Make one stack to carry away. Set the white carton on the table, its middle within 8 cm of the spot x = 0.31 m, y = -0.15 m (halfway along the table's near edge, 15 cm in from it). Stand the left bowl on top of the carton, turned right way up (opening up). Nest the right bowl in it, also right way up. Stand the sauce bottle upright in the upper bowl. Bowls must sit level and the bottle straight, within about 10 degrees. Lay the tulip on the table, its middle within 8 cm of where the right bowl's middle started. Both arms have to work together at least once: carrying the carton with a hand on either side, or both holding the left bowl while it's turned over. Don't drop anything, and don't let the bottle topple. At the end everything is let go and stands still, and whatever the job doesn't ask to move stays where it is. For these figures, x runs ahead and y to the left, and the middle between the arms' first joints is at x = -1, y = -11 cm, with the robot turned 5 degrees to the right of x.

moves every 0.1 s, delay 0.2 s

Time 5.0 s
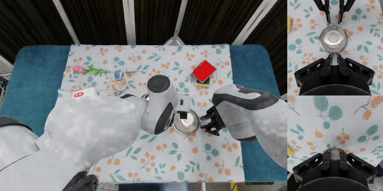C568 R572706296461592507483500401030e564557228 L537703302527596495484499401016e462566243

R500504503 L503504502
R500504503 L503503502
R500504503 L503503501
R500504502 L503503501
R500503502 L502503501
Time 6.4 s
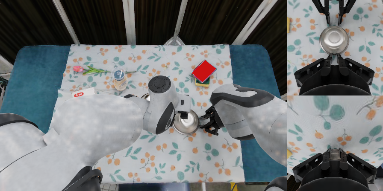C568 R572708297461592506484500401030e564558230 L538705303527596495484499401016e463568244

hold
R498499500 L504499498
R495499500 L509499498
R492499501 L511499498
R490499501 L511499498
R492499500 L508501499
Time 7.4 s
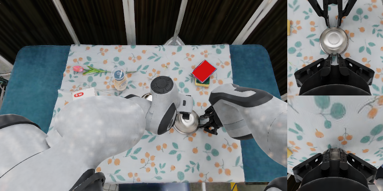C568 R571708298462592507484501401030e564558230 L540704303527596496483501402016e464568244

R491498499 L507497497
R491498499499499504500 L508495497
R491497499499499504500 L508493496
R492497499500500505500 L509492495
R492497499500499506500 L510490495
R493496498500499507500 L511488494
R493496498499499508500 L511486493
R493496498499499508500 L511485492
R493496500500499509500 L511484491
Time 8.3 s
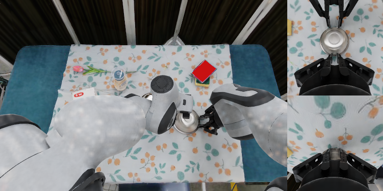C568 R571707298460591508484501401030e564558230 L540704304527596496483501402016e464567243

R492495501500499509500 L511483490
R492495501500499509500 L512482491
R492496502500498509500 L512482490
R491496502500498510500 L513482490
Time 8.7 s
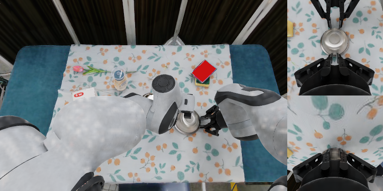C568 R572707297456590508483501401030e566558230 L541701303527596496483501402016e464567242

R491496502500498510500 L513482490
R491496502500498511500 L514482490
R491496503500498510500 L514483490
R491496503500498510500 L514484490
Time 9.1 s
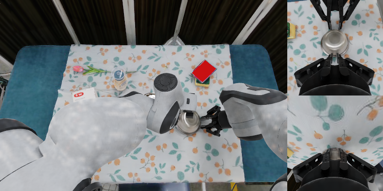C568 R572707297452588509483501401030e567558230 L542698303527596496483501402016e464565241

R491496503500499509500 L513486491
R491496502500499510500 L513487490
R491496502500499510500 L513488490
R491496502500498510500 L513489490
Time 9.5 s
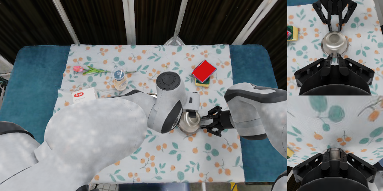C568 R573707297449585509483501401030e569559231 L544695303527596496483501402016e464564239

R490496502500498508500 L512491490
R490496502500498507500 L511493491
R489496502500498506500 L509494491
R489496502500498506500 L508496491
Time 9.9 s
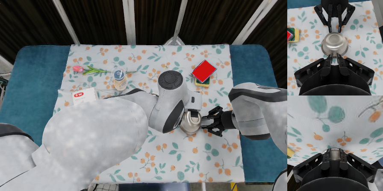C568 R573707297446583510483500401030e570560232 L545694303527596497483501402016e464564239

R489496502500498506500 L508496491
R489496502499498506500 L508496491
R489496501499498506500 L508496491
R489496501499498505500 L508496491
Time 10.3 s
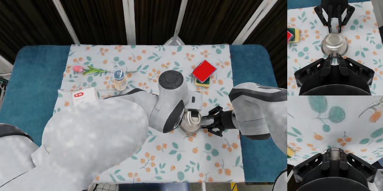C568 R573707297445583510483501401030e570560232 L545693303527596497483501402016e464564238

R489496501499498505500 L508496491
R489496501499498505500 L508496491
R489496501499498505500 L508496491
R489496501499498505500 L508496491
R489496501499498505500 L508496491
R490496501500498507500 L511493490498499501500
R491496501500498509500 L514490490
R492496501500498511500 L517487489
R492496501500499512500 L519486489
R492496501501498512500 L520486489499499501500
R492496500501498512500 L521487489
R492496500501498512500 L521488488
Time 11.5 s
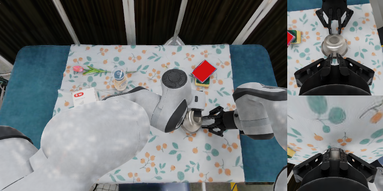C568 R574707297441580511483500402030e572561233 L548690302527596497483502402016e464563237

R492496500501498513500 L521490488498499501500
R493497500501498513500 L521492488497499502500
R493497500501498513500 L521494488497499502500
R494498500501498513500 L522495489497499502500
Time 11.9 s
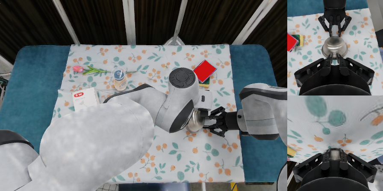C568 R575707297436576512482501402030e574562234 L552686302526596498483503402016e465562236

R494498500501498513500 L522497489497498502500
R495498500501498513500 L520499489497498502500
R497498500501498512500 L518501490497499502500
R499498500501498513500 L516503491497499502500
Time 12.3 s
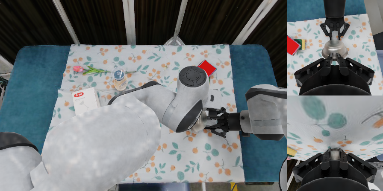C568 R575707297430570513483500402030e577564237 L558682300526597498483502401016e466562234

R500498500501498514500 L516504492497499502500
R502498500501498514500 L516505493497499503500
R503498500502499514500 L515506494497499503500
R504497500502499513500 L513507495497498503500
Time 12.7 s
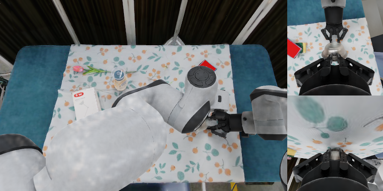C568 R575708297424563512484500401030e580568239 L562680299526597498483503402016e467563234

R505496500502499512500 L511508495497498502500
R506496500501499509500 L509509496497498502500
R506496500501499507500 L508510496497499502500
R507496500501499506500 L508509496497499503500
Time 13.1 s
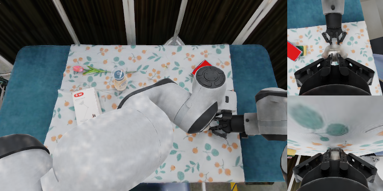C568 R576708296418556513484499401030e584571242 L567678298526596498483502402016e469564234

R507496500501500505500 L509508496498499503500
R507496500501500506500 L510507496498498503500
R508496500501500506500 L509506496497498503500
R508496499501500505500 L507507497497498503500
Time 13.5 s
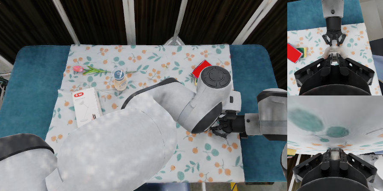C568 R576708296416553513484499401030e585572242 L570677297526596498483503402016e470564234

R508496499501500504500 L506507497497499503500
R508497499500500503510 L505507499498499503500
R508497499500500503510 L504506499498499503500
R508498499500500503513 L504505499498498502500
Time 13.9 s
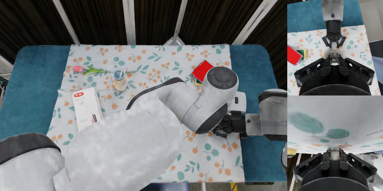C568 R576708297416552513484500401032e586573243 L572678296526597497482502402016e472565234

R508498498500500503506 L504503501498498502500
R508500497500500502510 L503501502498498502500
R506501496500499502506 L503501502498498502500
R505502496500499501510 L503501502499498502500
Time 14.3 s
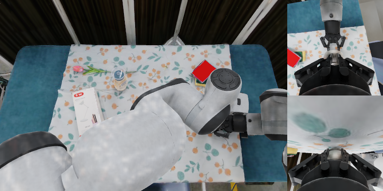C568 R577707297415551514484500401047e586573243 L575679296526597497482501402016e473567235

R504503497500499501506 L504501501499498502500
R504503497499499500511 L505501501
R503502497499499500506 L505501501498498501500
R502501497499499500511 L505500502
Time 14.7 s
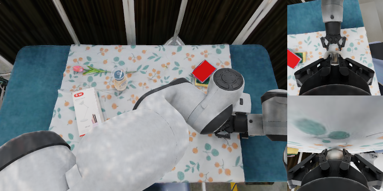C568 R578708297414549515483500401059e587574243 L577679296526596497483502402016e474567235

R501501497500499500506 L505500502
R502501497499499498510 L505493502497498497500
R503501497499499497506 L505486501497499493500
R504501497499499495506 L498473501496499492500
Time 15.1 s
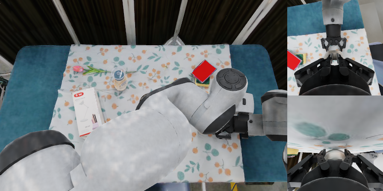C568 R578708297414549514483500401070e588575243 L579678296527596497483502402016e475568236

R505501498499499494500 L492463501497499491500
R505500499498500489500 L477457502498500494500
R505500499498500485500 L465456501499500498500
R502498499497500484500 L461464496
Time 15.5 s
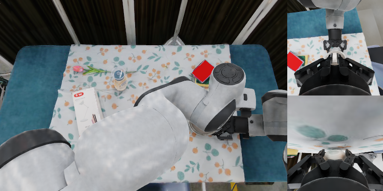C568 R579709296415551513484500401076e587574243 L580671298534594496484501401016e472566235

R500496498496501482505 L453471494498501503500
R500497497496501481505 L448476492498501504500
R500497495496502481500 L446480492498501504500
R500496494496502481500 L442482494498500505500
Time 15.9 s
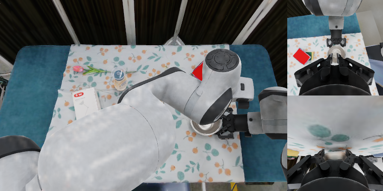C568 R581710297423562511486501401081e583571242 L572662301533594497484502401016e466561232

R501495493496502480500 L440483494498500505500
R501495493496502480500 L439484494498500505500
R503495493496502479500 L438485495499501505500
R504495492496503479500 L437487494499501505500
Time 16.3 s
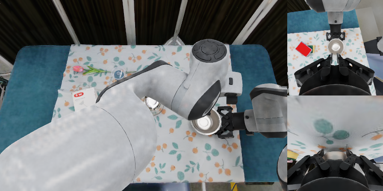C568 R581710298435576509487500401081e577566238 L557657303529596497484502401016e459556227

R504494492496503479500 L439488494499500505500
R507494492496503479500 L438491494499500505500
R509494492496503478500 L438493494499500505500
R510494492497503479500 L442496493499501505500
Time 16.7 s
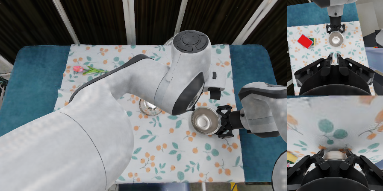C568 R583710297448585506487499401081e573563236 L544654306525597498485502401016e455553223

R515494492497503477500 L442497493499501506500
R519494491497503475500 L442499493499501507500
R515493492499503480500 L454499492499501506500
R519493492499503480500 L459499492500501505500
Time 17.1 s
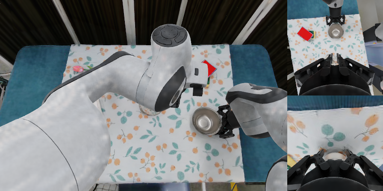C568 R589711296469595502487498401081e568561234 L529654308520598498485501401016e451551219

R523494492499503480500 L464499492500501505500
R523494492500504481500 L469499491500501504500
R520494493501504485500 L473499490499501504500
R516494494501503489500 L478499490499501503500
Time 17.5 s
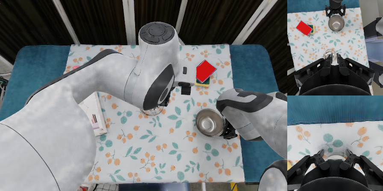C568 R595711294484599499487497401081e565560233 L523654308518598498485501401016e449550217

R514494495501503491500 L481499490499501503500
R512494496502503492500 L483499490499501503500
R510495497502503493500 L483499490499501503500
R508496498502503493500 L483499491499501503500
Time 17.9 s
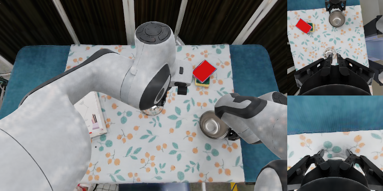C568 R601710293492600498487497401081e564560233 L521653308517599498484501401016e448550216

R507496498502503494500 L483499491499500503500
R507497498502503494500 L483499491499500503500
R506497498502503494500 L483499491
R503498499502502495500 L484499490
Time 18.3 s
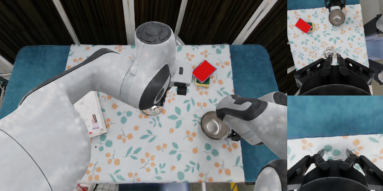C568 R604710292495600498486497401081e564560233 L521654308516599499484501401016e448550216

R500498499502502495500 L485499490
R498498500502502496500 L485499490
R498498500502503496500 L485499490
R498498500502503496500 L487498492
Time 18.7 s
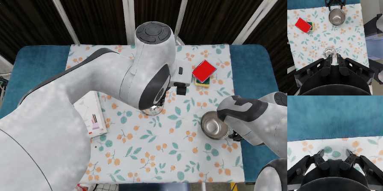C568 R605710292497600497487497401081e564560233 L520654308515599498484501401016e448550216

R498499499502502497500 L491498494
R498498499 L496499496
R499498499 L500500498
R500497500 L502501499
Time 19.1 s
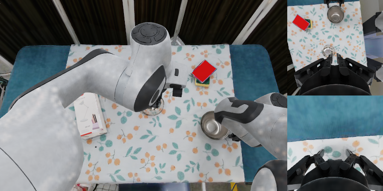C568 R604710292500600499485499401081e563560233 L516653306514599498485500401016e447549214

R500497500 L503502501
R500497501 L502501502
R499498500 L502501502
L502501503
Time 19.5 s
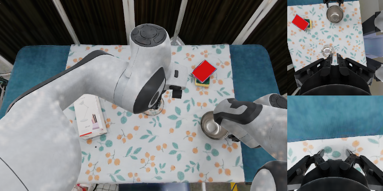C568 R605710292500600499484500401081e563560233 L517653305514599498484500401016e446549213

L502501503
L502501503
L502501502
L502501502
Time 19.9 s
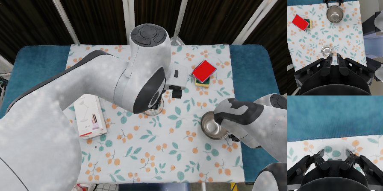C568 R604709292500600500484500401081e563559232 L516653305514599498484500401016e447549213

R501493500 L501504503
R502485500 L499507504
R503463500 L495515507500498498500
R502443499 L492522510500497497500
R472446510500499507500 L487533514500495496500
R442456521501497512500 L483542515500493495500
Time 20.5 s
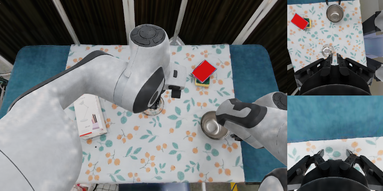C568 R607703293503600499486499401081e563556227 L515655307514599497485499401016e447549215

R416475530501494515488 L479551517500492493500
R404491535500493516488 L476556518500491493500
R401500540499493516477 L476556518500491493500
R404504542498492516487 L477554518500491493500
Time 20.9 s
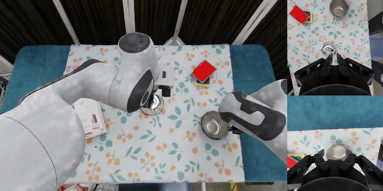C568 R585691301489599502490501400068e562552218 L508670312518598498492499400016e448551222

R409508544498491515475 L480548516501491493500
R412511546499490515485 L482543515501492494500
R419516544499491514474 L485537514501493495500
R425519541499491514482 L487532513501494496500
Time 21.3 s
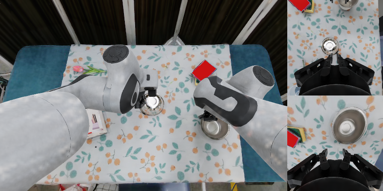C568 R560690310476597501497500400047e557554222 L502683316523597499499499400016e449554229

R438520536499492512487 L489526511501494496500
R448520532499493510493 L492521510501495497500
R463517525499495508500 L495515508502496497500
R473514520500496507500 L497510507502497498500
